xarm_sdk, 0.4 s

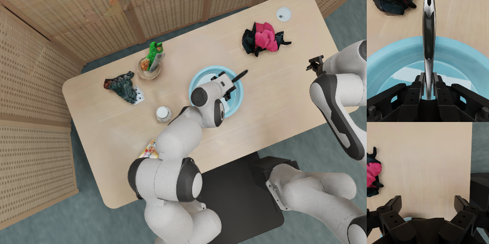R 393 -393 322, 0 -1 -100, -100 0 0, 85. L 512 -113 84, 15 -50 -85, -96 -28 0, 13. Camera 325 154 1329, 7 -2 -100, -32 -95 -1
right.set_servo_cartesian([393.2, -392.9, 321.6, 179.8, -0.6, -90.2])
right.set_gripper_position(849)
left.set_servo_cartesian([512.1, -113.0, 83.5, -179.8, -31.7, -74.0])
left.set_gripper_position(130)

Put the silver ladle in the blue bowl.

left.set_servo_cartesian([514.8, -118.6, 85.6, -180.0, -33.0, -74.2])
left.set_gripper_position(1)
